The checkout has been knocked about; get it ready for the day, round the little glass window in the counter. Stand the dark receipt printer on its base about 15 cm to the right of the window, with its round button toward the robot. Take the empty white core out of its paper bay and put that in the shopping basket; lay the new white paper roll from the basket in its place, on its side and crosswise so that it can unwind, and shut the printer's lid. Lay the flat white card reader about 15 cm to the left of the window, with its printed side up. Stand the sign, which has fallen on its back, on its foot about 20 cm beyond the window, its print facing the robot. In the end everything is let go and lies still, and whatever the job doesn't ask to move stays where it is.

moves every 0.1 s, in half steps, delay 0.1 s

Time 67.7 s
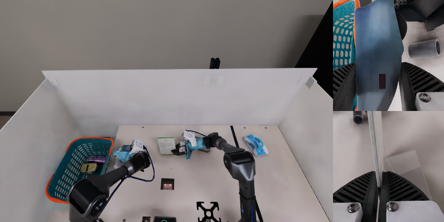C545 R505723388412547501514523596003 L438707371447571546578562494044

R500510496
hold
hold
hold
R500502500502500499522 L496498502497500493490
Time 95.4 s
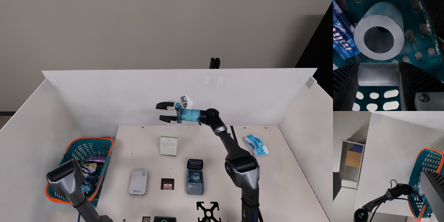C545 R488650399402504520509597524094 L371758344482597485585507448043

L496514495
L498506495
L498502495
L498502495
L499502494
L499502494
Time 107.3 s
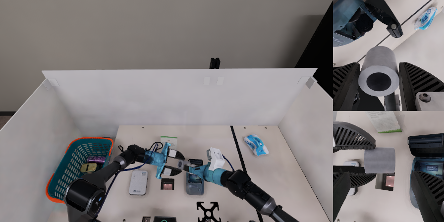C545 R527683343453568556585551510071 L517693353586551507529441575044

R477528521497498508500
R469544529495498509500
R466546533497498508500
R471542533498500505500
R478532525
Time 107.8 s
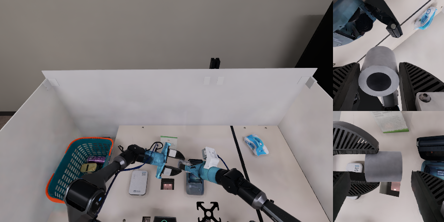C545 R520690348448566554582556511071 L517693353586551507529441575044

R487524519
R493516510
R497510503
R500508500
R500508500
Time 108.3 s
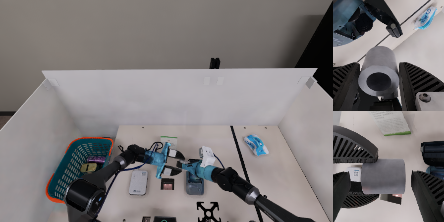C545 R519692351448565555582556510071 L517693353586551507529441575044

R500510500
R500508500
R502508499
R502506499
hold
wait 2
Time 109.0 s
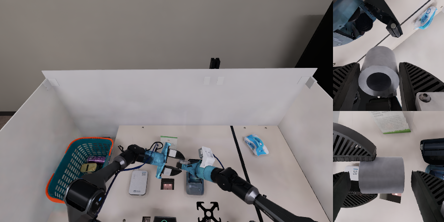C545 R519693350448566554582556510071 L517693353586550507529441575044

hold
R500500500500500500460
R501500502500500500460
R501500502500500500460
R500498500501500502460
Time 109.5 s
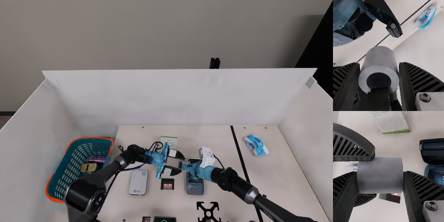C545 R519693350448566554582556510048 L517693353586550507529441575044

R498498501501500502460
R498498501500500500460
L500500500500500500519
L500500500500500500519
L500500500500500500515
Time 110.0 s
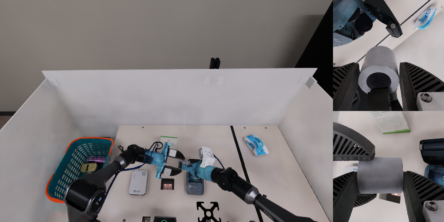C545 R519693350448566554582557510048 L517693353586550506529441575060

hold
hold
hold
hold
L482492499
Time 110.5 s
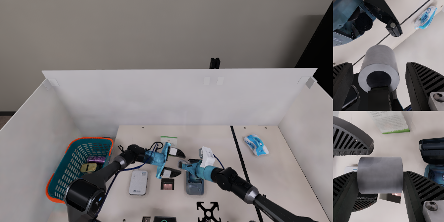C545 R519693351448566554582557509048 L517693352586550506529441575061

L468484497
L442476493509504505500
L420474492517506510500
R505504496495500494490 L418490488533512520500
R510508493490500487490 L425506483544516526500
